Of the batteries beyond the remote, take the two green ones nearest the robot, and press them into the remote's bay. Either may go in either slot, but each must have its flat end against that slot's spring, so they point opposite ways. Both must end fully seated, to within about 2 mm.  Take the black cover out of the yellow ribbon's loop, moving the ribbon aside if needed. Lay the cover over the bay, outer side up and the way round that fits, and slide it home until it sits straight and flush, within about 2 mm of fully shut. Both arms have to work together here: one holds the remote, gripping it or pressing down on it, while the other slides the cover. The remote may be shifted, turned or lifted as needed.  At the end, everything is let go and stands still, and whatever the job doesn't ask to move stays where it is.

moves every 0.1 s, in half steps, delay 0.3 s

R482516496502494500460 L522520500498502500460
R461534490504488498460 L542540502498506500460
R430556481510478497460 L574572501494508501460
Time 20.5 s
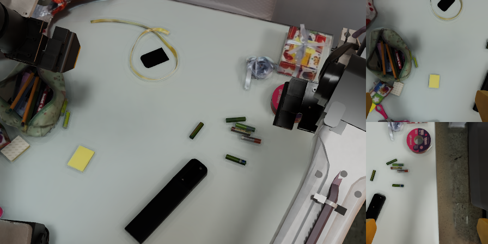C560 R557633326513588545595501470094 L449633358514590541595500468094

R409564470516474495475 L592588497494508501477
R396574464516470495488 L604598494492508501489
R392582464516470497500 L602602494492504501500
R394588466514472499500 L602606498492504503500
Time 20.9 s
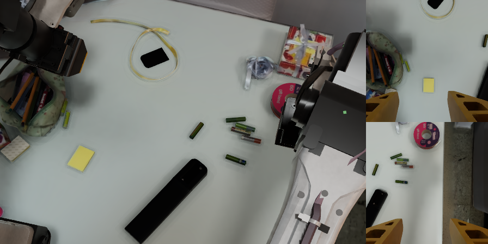C560 R547643324509587549598500481031 L461644359517591538592499460033

R398592465514476499500 L604616500488502503500
R402592467514478501500 L604618500488504505500
R406592467514482501500 L602616500488504505500
R411588468514484503500 L602616498488504505500
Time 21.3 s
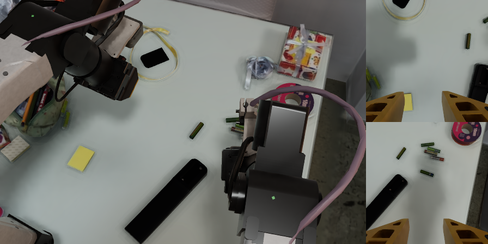C560 R529657319499582557600500502030 L478659359520592534588498452033

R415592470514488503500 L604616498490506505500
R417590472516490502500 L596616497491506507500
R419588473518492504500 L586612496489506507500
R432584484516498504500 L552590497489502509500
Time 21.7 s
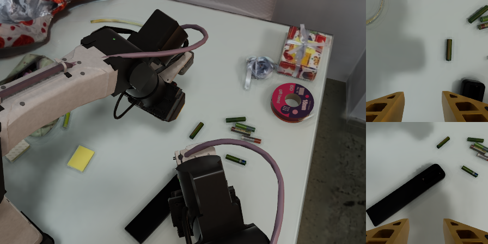C560 R506675312482577562596499529030 L501681359521594527584497446033

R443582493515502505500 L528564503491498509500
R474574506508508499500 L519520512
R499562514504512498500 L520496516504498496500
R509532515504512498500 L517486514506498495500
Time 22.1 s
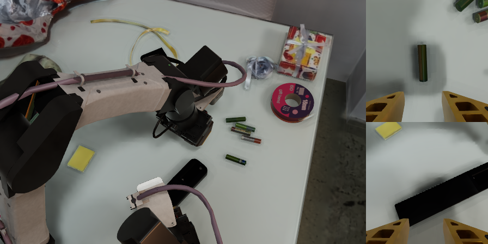C560 R490689308471571564591499542030 L509700356515597518582498442033

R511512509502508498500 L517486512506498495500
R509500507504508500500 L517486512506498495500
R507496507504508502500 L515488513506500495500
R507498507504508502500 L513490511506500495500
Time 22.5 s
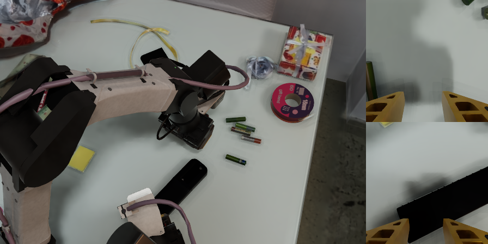C560 R487699308472571565591498542030 L509702356513598516582498443033

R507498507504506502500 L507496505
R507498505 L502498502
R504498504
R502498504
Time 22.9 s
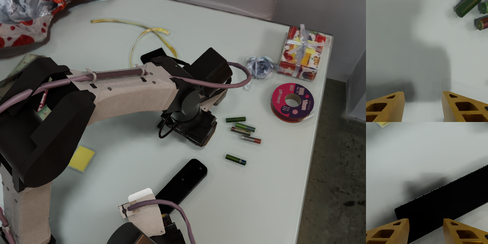C560 R487699309473570566592498540030 L511701358515597518582498443033

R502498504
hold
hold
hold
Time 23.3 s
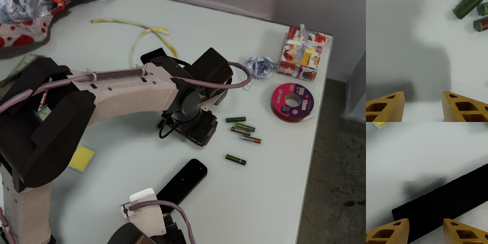C560 R488699309474569567592497539030 L511701358515597519582498443033

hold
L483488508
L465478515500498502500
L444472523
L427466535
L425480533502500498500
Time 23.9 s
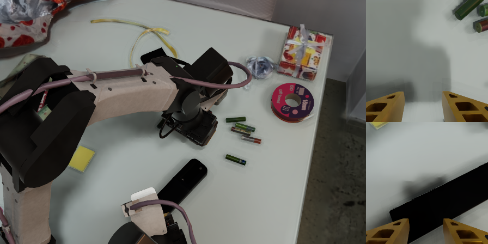C560 R488699310474569567592497538030 L510701358514597518583498444033

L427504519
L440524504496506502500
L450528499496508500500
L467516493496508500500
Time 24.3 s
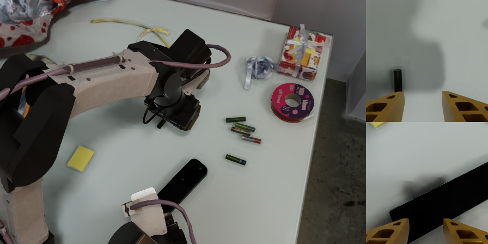C560 R488699310474569567592497538030 L501697365514597522585500447033

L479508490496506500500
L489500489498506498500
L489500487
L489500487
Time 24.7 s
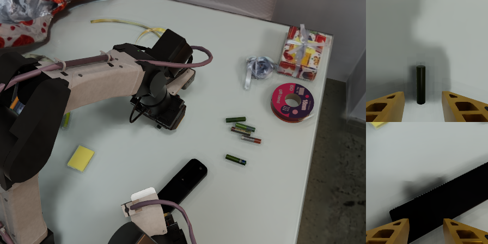C560 R488699310474569567592497538030 L495701367513597521584500447033

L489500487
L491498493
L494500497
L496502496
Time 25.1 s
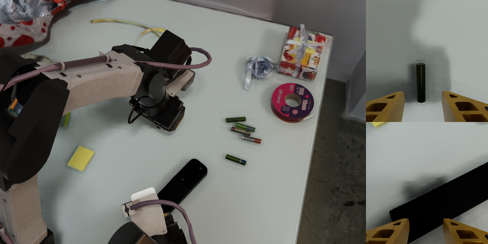C560 R488699310474569567592497538030 L494701366514597521584500445033

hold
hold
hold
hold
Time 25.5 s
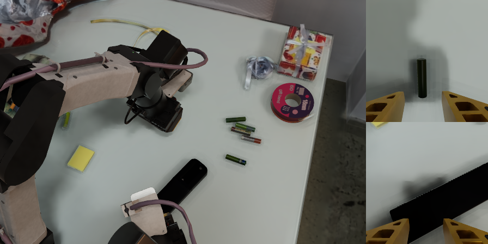C560 R488699310474570567592497539030 L493701365514597520583499444033

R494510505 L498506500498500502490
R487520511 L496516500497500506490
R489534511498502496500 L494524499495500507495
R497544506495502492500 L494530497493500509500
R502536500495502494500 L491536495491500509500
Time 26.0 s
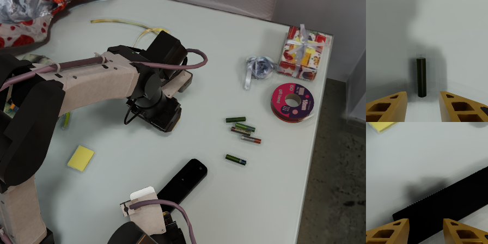C560 R487698311472568568592499538030 L493701365514597520583499444026

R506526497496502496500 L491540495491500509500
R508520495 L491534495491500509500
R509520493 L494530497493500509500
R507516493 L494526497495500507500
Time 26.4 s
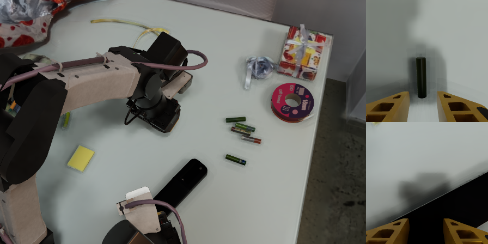C560 R485704312474569568592498538030 L493702365514597519583499444024

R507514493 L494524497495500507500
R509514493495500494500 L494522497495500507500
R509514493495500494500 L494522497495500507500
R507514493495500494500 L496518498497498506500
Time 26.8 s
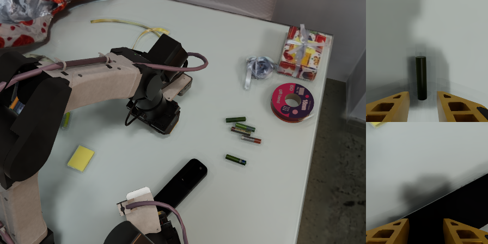C560 R485704312473568568593499538030 L493703365513598517583499444024

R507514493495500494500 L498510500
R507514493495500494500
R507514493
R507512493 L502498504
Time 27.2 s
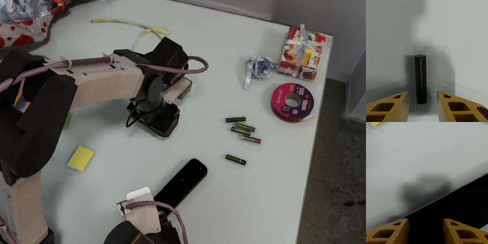C560 R485704312473567569593499538030 L492706364511598515583500444024

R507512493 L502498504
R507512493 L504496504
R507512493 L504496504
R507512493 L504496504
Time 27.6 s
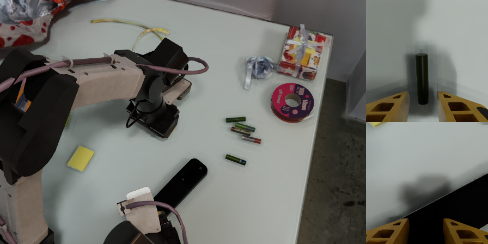C560 R485704312473567569593499538030 L492707364509598515583500444024

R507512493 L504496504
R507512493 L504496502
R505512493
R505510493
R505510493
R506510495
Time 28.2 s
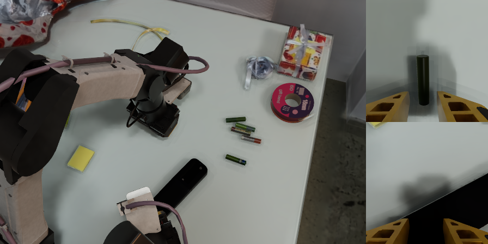C560 R485704312473567569593499538030 L492706364510598515583500445024

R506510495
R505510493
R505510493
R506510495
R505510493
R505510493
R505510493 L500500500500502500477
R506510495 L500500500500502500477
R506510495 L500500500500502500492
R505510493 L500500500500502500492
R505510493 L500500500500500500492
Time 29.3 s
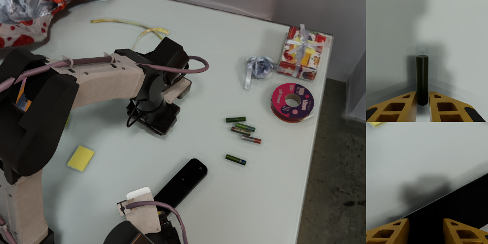C560 R485704312473567569593499538030 L492706364510598515583500445009

R506510495 L505480506506500495492
R506510495 L507458509509500491492
R505510493 L516426504517502486492
R505510493 L526396498522504482492
R506510495 L536412460511508489492
R505510493 L545450419496512498492
R505510493 L550482395484514505492
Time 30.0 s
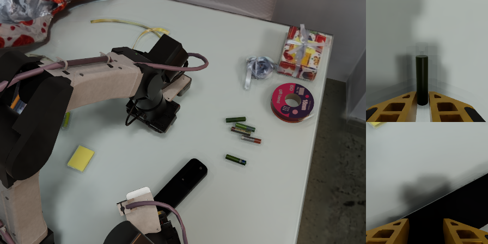C560 R485704312473567569593499538030 L493699365513597520583500444009

R506510495 L548492391482510506492
R505510493 L548486395484508505492
R505510493 L551484397484506503492
R505510493 L542494414486504505492
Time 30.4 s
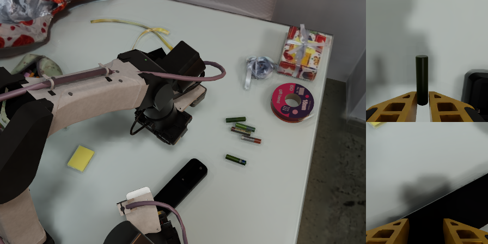C560 R485704312473567569593499538030 L500695348510599511577499436009

R505510493 L531508429485500507492
R506510495 L516524456487498509492
R506510495 L506538475487496509492
R505510493 L499528488491496507492
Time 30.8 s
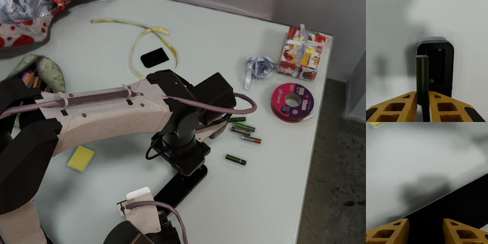C560 R485704312473567569593499538030 L505694334505600504573499431009

R505510493 L501514490494496503492
R505510493 L503504492
R506510495 L503502494
R506510495 L503502494
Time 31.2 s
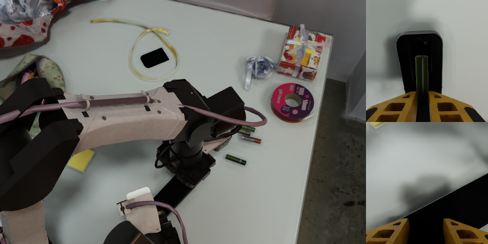C560 R485704312473567569593499538030 L506698331500600500573500432009

R505510493 L503502494
R505510493 L503502494
R506510495 L501502494
R505510493 L502502496
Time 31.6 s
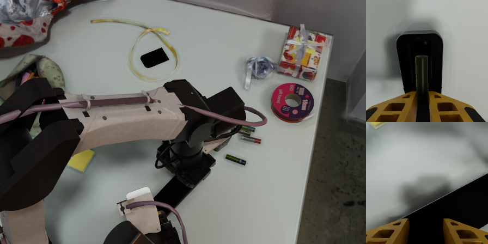C560 R485704312473567569593499538030 L506698331500600499574499432009

R505510493
R505510493
R505510493
R505510493
